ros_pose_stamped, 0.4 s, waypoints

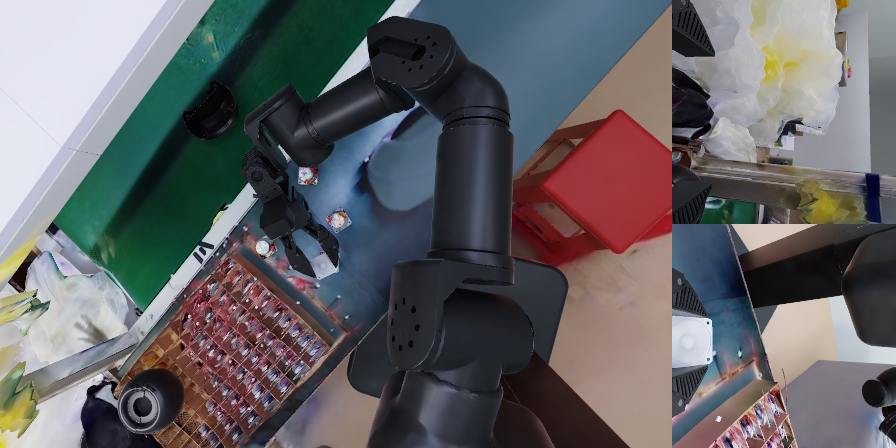R 227 -197 72, -52 62 -58, 76 65 0, 44. L 481 349 240, 94 -23 -25, -24 -97 -2, 108. Camera 94 -336 853, 16 6 -99, -96 -24 -17
right_pose: {position: {x: 0.2270, y: -0.1968, z: 0.0722}, orientation: {x: -0.373, y: -0.808, z: -0.193, w: 0.414}}
right_gripper: {position: 0.0444}
left_pose: {position: {x: 0.4806, y: 0.3489, z: 0.2397}, orientation: {x: 0.784, y: -0.101, z: 0.608, w: 0.069}}
left_gripper: {position: 0.1078}

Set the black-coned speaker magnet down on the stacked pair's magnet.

right_pose: {position: {x: 0.2271, y: -0.1970, z: 0.0599}, orientation: {x: -0.374, y: -0.807, z: -0.193, w: 0.415}}
right_gripper: {position: 0.0000}
